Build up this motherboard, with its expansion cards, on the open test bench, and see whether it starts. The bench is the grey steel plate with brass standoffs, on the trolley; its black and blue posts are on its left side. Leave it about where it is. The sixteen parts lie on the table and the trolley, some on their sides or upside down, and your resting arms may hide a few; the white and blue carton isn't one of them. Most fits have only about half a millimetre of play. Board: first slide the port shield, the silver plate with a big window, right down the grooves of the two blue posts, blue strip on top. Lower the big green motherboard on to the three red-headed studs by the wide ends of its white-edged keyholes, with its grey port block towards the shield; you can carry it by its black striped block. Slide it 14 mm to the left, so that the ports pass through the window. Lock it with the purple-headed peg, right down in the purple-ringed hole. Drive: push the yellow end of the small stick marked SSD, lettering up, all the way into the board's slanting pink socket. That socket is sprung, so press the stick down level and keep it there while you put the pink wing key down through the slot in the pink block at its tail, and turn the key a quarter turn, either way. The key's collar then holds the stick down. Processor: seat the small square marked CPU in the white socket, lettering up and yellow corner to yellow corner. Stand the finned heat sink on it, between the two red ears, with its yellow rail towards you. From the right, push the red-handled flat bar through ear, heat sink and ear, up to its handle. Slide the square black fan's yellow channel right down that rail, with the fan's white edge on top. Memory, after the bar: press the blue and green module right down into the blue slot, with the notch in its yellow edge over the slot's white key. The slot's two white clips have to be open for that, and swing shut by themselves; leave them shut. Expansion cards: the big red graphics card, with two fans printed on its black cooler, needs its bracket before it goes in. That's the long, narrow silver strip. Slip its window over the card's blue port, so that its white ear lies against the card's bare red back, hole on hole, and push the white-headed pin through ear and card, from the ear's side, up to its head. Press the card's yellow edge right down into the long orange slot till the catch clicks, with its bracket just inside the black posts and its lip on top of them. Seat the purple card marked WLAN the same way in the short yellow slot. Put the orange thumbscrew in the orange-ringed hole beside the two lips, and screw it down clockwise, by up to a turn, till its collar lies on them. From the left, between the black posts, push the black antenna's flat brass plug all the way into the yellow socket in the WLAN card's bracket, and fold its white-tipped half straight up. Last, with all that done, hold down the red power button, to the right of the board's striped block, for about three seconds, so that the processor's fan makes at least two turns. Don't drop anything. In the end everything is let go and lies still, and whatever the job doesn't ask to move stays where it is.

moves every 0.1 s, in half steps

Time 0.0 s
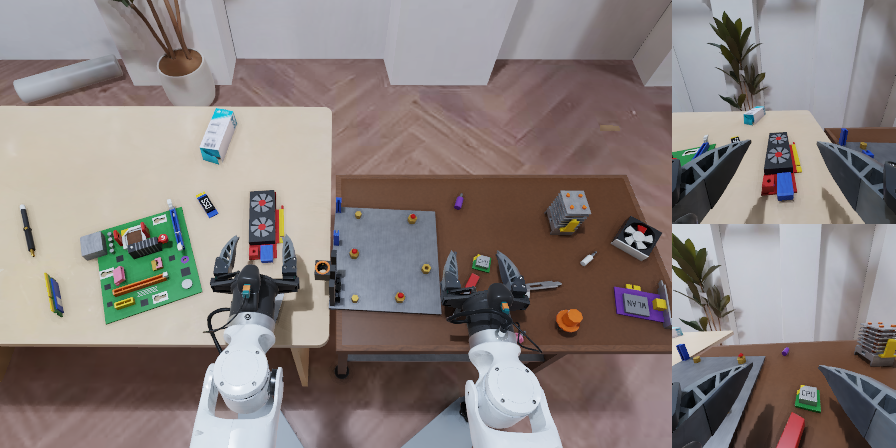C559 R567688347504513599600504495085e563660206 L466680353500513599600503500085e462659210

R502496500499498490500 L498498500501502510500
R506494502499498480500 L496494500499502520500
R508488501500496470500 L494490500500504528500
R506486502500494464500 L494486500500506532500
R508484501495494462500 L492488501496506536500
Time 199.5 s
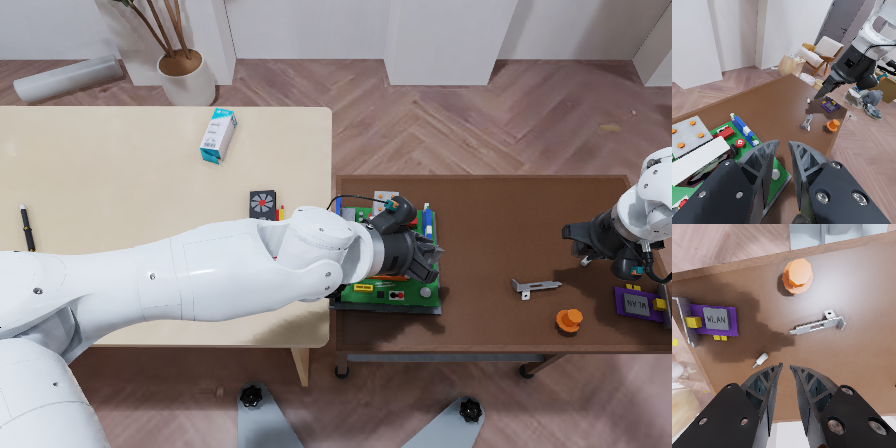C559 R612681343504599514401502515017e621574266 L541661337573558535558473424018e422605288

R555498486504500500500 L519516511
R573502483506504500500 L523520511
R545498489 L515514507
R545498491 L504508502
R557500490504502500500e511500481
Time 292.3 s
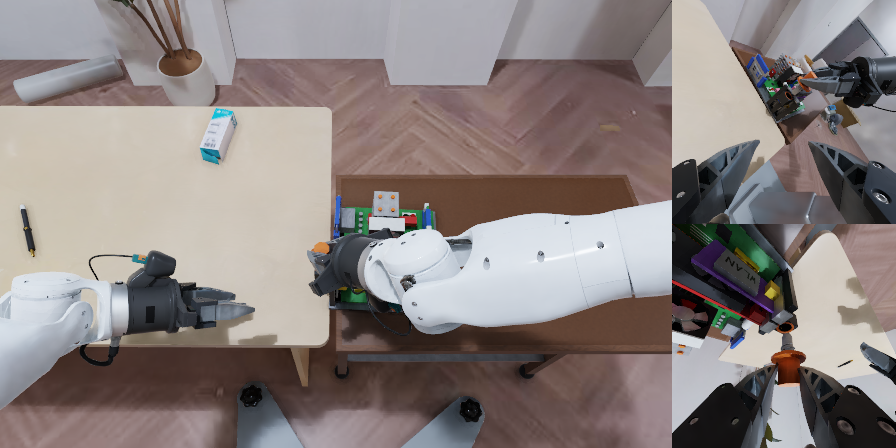C559 R493664337452571552424495436024e591576291 L462671318584548525553434446066e394593240

R500512502
R500506502
hold
hold
R502500504
hold
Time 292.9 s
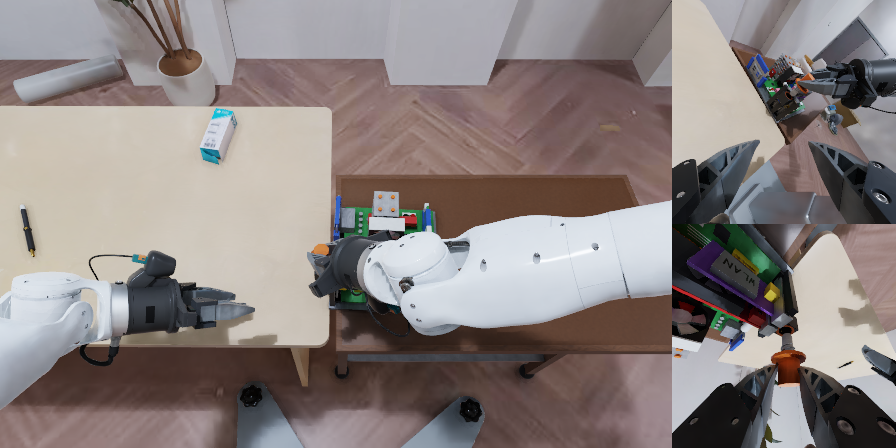C559 R493665338452571552424495436024e591577291 L462671318584548525553434446066e394593240

hold
hold
R500506502
R500510502502500498490
R500508500
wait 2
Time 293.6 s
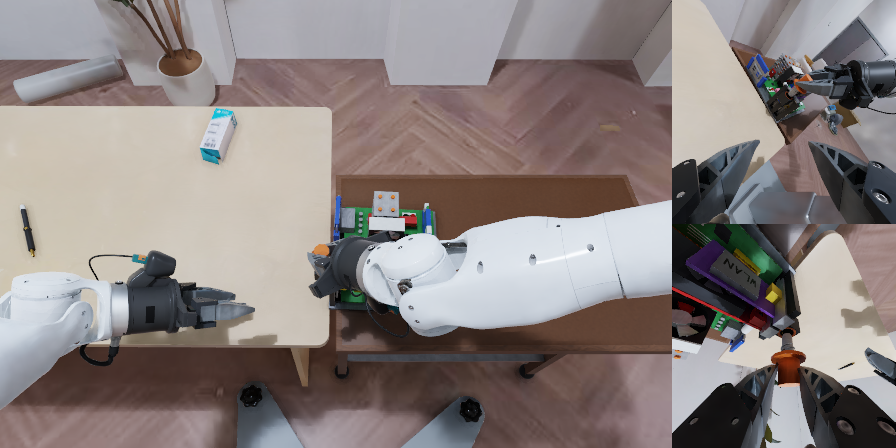C559 R493666338452571552424496436024e590578291 L462671318584548525553434446066e394593240

hold
R500504500
R500506500
R500506500
R500506500
R500506500
R500506500
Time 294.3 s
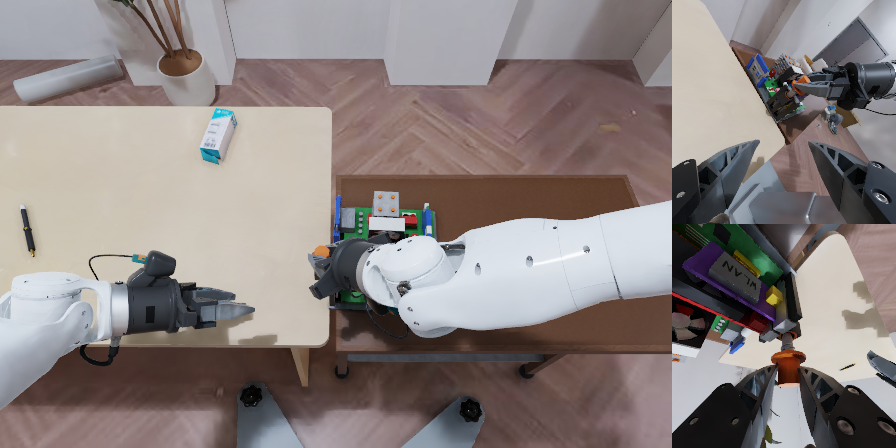C559 R493668338452571552424496436024e590578292 L462671318584548525553434446066e394593240

R500508500
R500510498
R500508498
hold
hold
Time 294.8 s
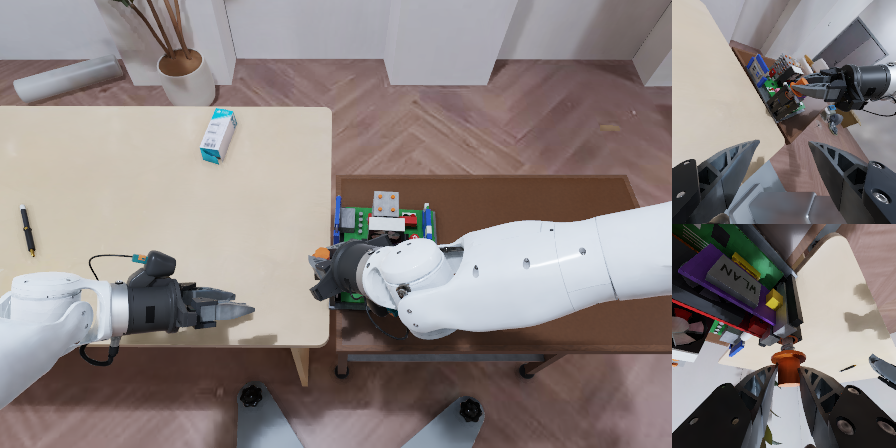C559 R494669338452571552424496436024e589579292 L462671318584548525553434446066e394593240

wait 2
R498508500
R498514500
R500514498
R500512498
R500514500
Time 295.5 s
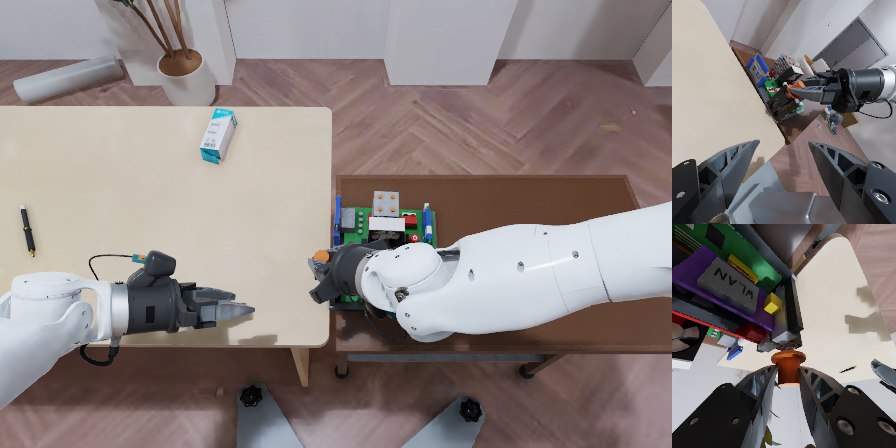C559 R493672338452571552424496436024e589581292 L462671318584548525553434446066e394593240

R502514500
R502510500
R500510498
R502510498
R502508496
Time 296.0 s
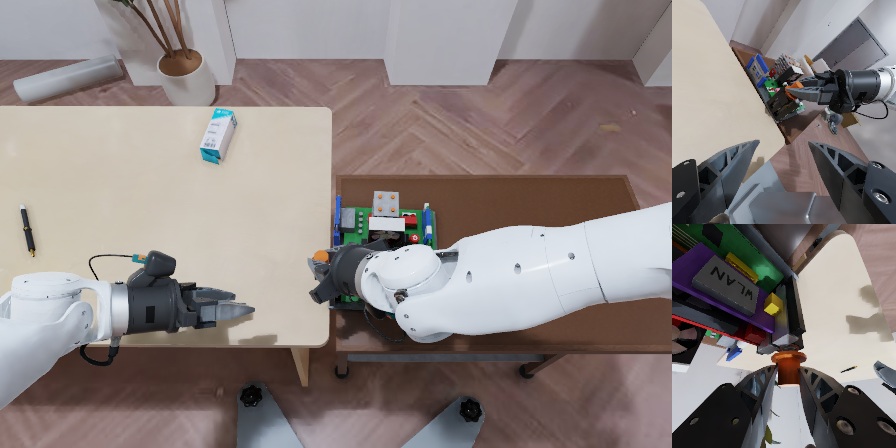C559 R493672339452570553424496436024e589582293 L462671318584548525553434446066e394593240

R502508496
R502508496
R502508496
R502508496
R502508496
R502508496
R502508496
R502508496
R502508496
R502508496
R502508496
R509494489500500500514 L511498507499502510472
R515478483500500500509 L521494513499504520472
R520466475500500500506 L540478521502506528483
R525456480 L550474525500506532500
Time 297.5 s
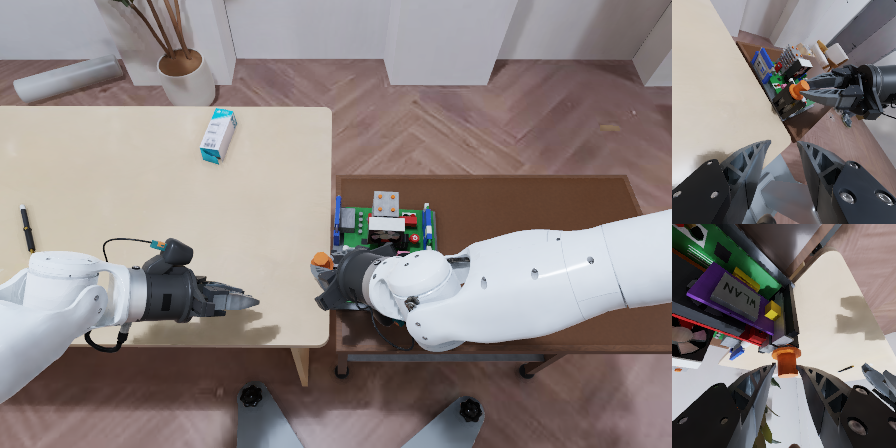C559 R496669334452570553424496436032e592579291 L466670321575562522563443447038e394593242

R539454479506500502500 L558464530500508532500
R553450482512502501500 L558462530498508532500
R540466491508504501500 L542472521499508520500
R542480505508502501500 L535478518501508516500
R559482518512502503500 L531482520497504522500
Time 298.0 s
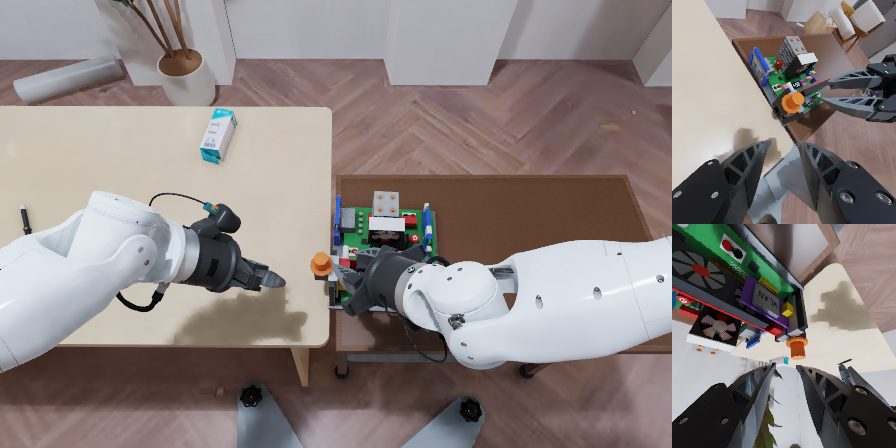C559 R504662331451566557423499436032e601575285 L475665326561578517571456445038e396593251

R576484521512504503500e563502456 L544472523500506524500
R574488525510504501500e559508454 L542474521500508524500
R572494531510504501500 L539478519497508522500
R570496533510504501500 L538480524497506522500
R573496535510506501500 L534482524498506524500
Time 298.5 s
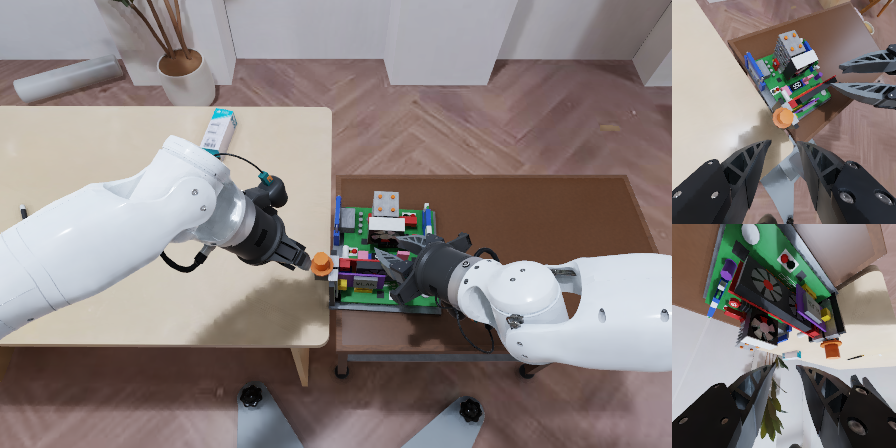C559 R523661338451559564422504437032e615576274 L486659331541590511577472442038e404590270

R573494537510506501500 L534484522498508526500
R568494534510504501500 L526488522498506526500
R562490530510504501500 L522494523496506528500
R554490524508504501500 L519500519496508528500
R541490519506504502500 L513500517498506524500
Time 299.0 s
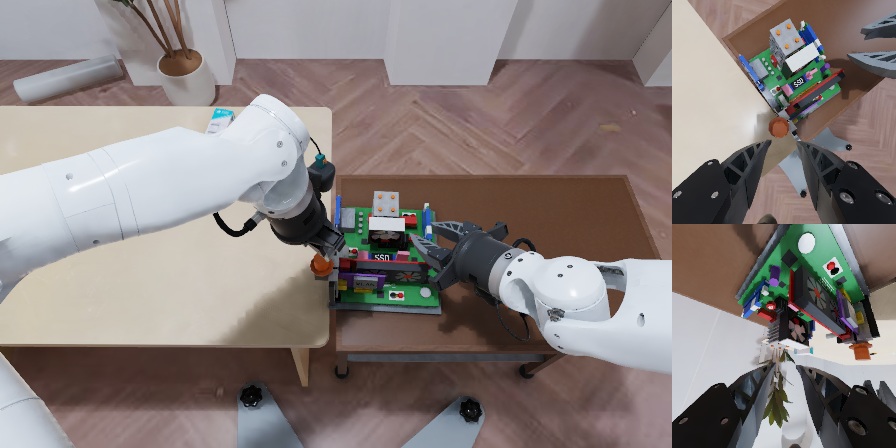C559 R538660344451553569421507439032e622577266 L493658335520598505577487438038e420574286

R523492513e513508483 L507510516496506526500
R509492507e507508489 L505518514494506528500
R502496502 L503512512497504522500
L497512508501502512500
L496514504500500506500e532478506
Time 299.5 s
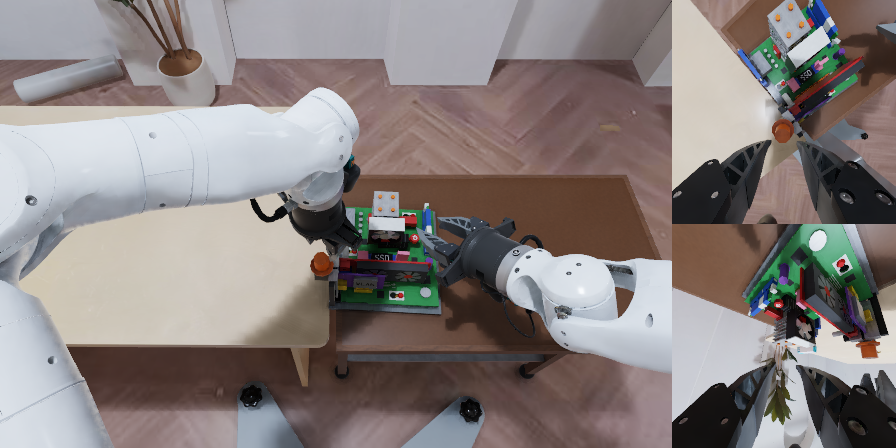C559 R539659345452552571420508440032e623578264 L495661336504600501576497435038e436564292

L498516502498500506500e536474504
L494514506500502506500
L496514504500502504500
L498516502e530482502
L500510502e528480500
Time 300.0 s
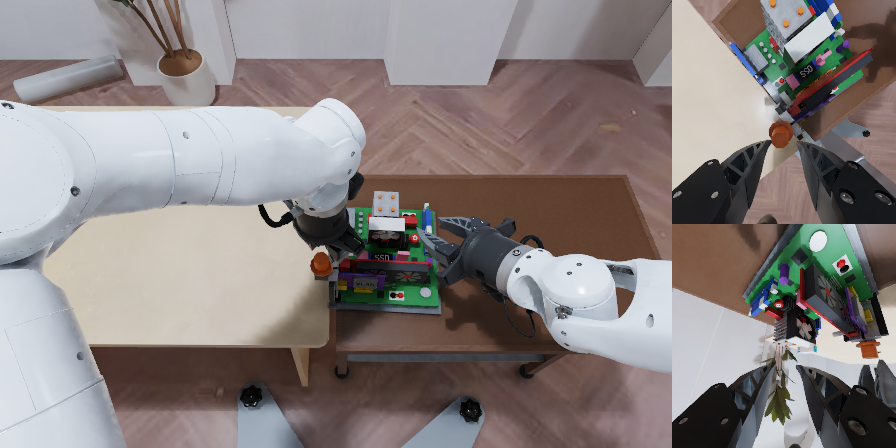C559 R540659345452552571420508440032e623578264 L495665336502600500575499434038e442560293

L492500507
L496498504
hold
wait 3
L498512502
L496524502
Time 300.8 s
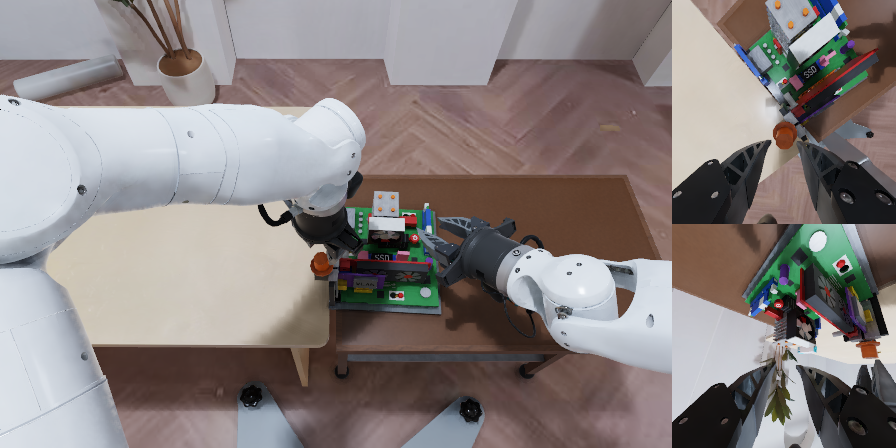C559 R540659345452552571420508440032e623578264 L494666337501600501575500434038e444559293

L498520498e522492503
L500518498e530486502
L496516504
L494518502
L498514498
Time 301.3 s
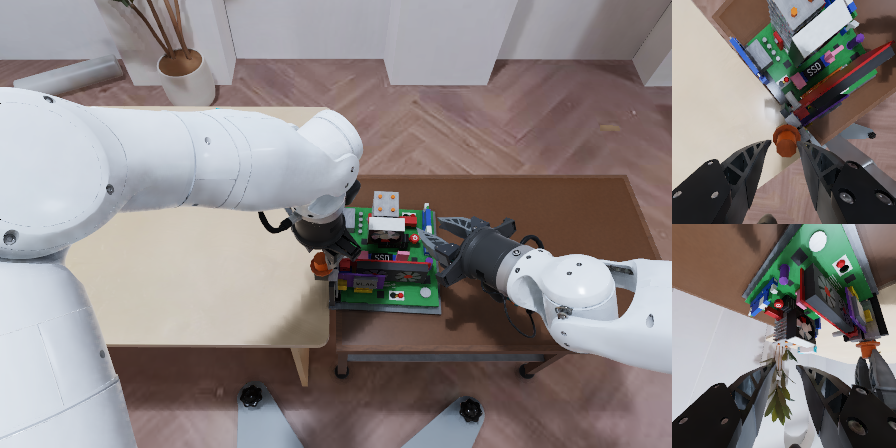C559 R540659345452552571420508440032e623578264 L494670337501600501575500434038e447559294

L500512498e526488500
L502514498e532484500
L496512502
L498512500
L502508500500500502495
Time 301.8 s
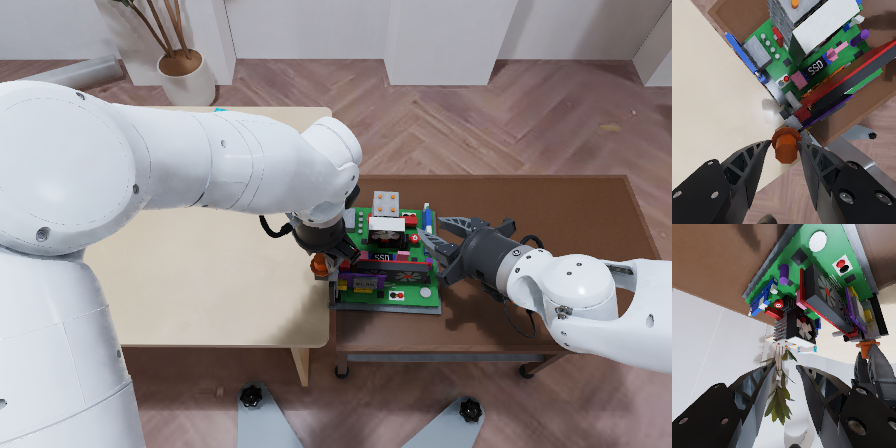C559 R540659345452552571420508440032e623578264 L494673337501600501575500434037e451558294

L500506498500500502495e512496501
L502502498500500500490
L500500498500500500490
L502500498500500500490
L500500498500500500490
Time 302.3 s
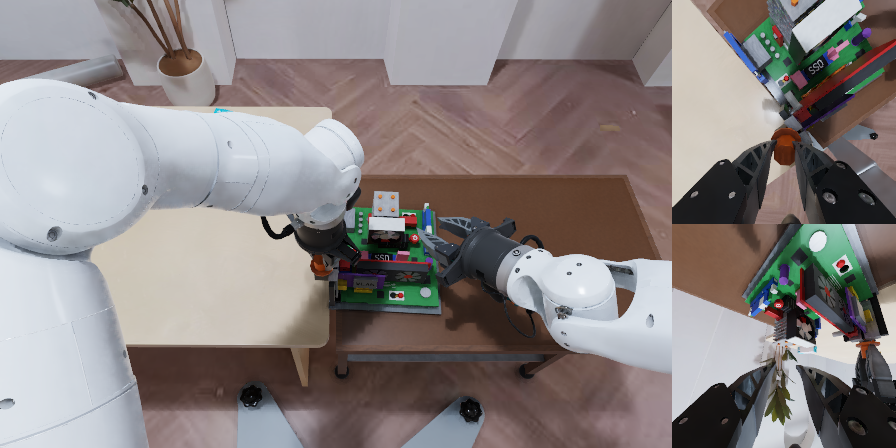C559 R540659345452552571420508440032e623578264 L494674337500600501575501434024e452557294

L500500500500500500490
L500500500500500500495
L500500500500500500495
L500500500500500500495
L500500500500500500505
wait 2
L500500500500510500500
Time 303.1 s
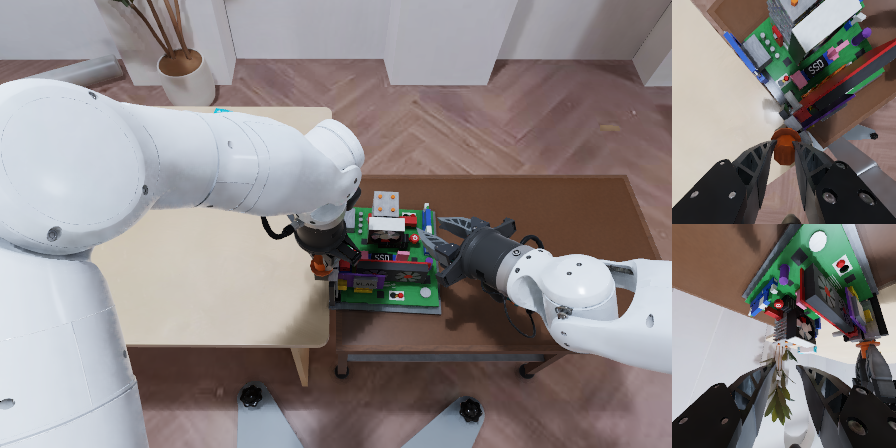C559 R540659345452552571420508440032e623578264 L494674337500600501574501433024e452557294

L500500500500522500500
L500502500500532500500
L500502500500540500500e510496499
L500502498500542500500e518490497
L498500500500542502500
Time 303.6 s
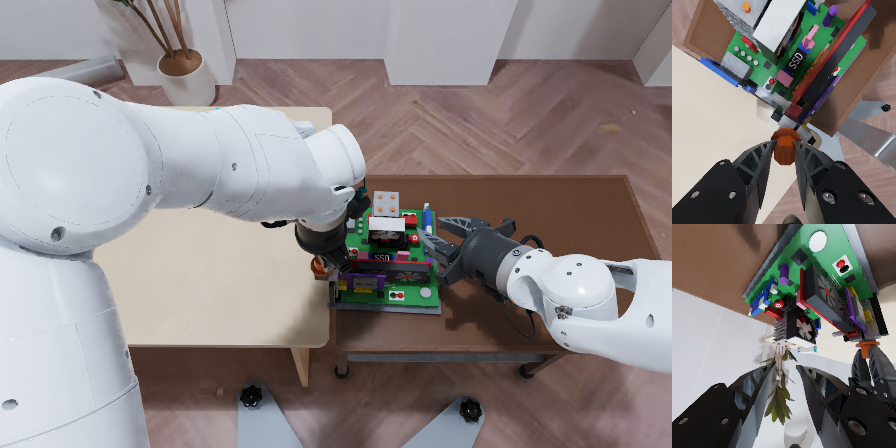C559 R540659345452552571420508440032e623578264 L494674337501600501548501412024e453556294

L498500500500544502500
L498502500500548500500
L498502500500550500500
L498500500500552502500
L498500500500558502500
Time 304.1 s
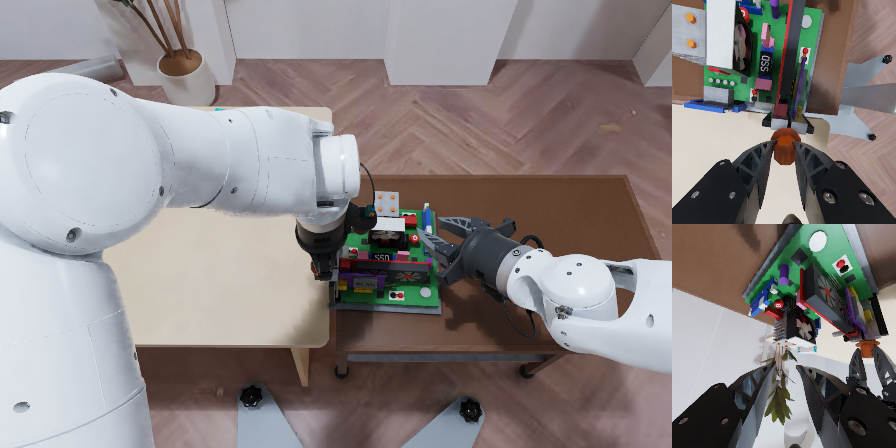C559 R540659345452552571420508440032e623578264 L494674337501600501503501400024e456555294

L498502500500562502500
L498502500500566502500
L498502500500568502500e500500500
L498502500500568502500e494502500
L500502500500564500500
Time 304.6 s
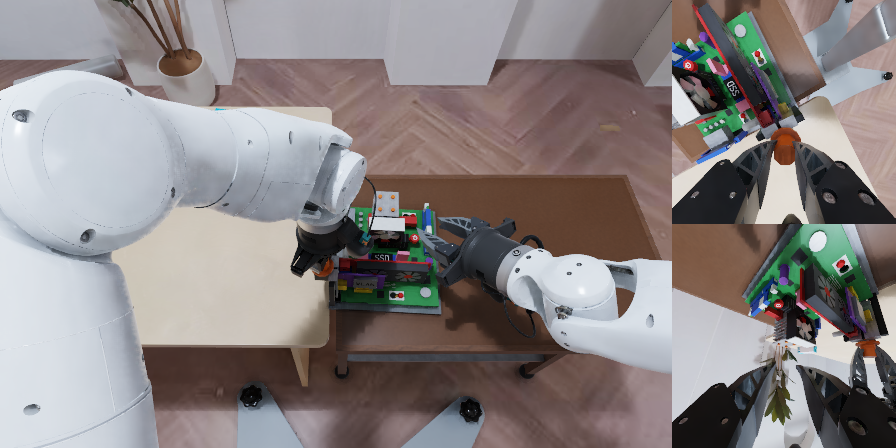C559 R540659345452552571420508440032e623578264 L494674337500600501443501418024e458554293

L498502500500564500500
L498502500500564500500
L498502500500564502500
L498502502500564502500
L498502502500566500500e486506503
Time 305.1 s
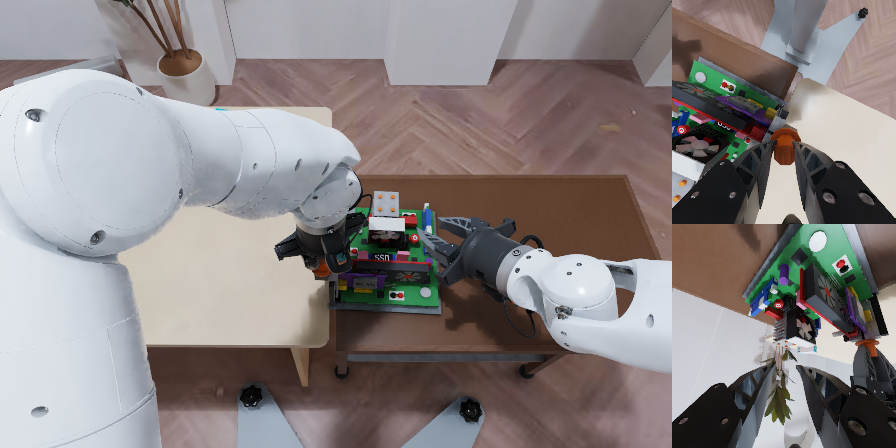C559 R540659345452552571420508440032e623578264 L494674337500600500406500466024e459553293

L498502502500566500500e480508503
L500502502502566500500
L500502502502566500500
L500500502500560500500
L500502502500554500500
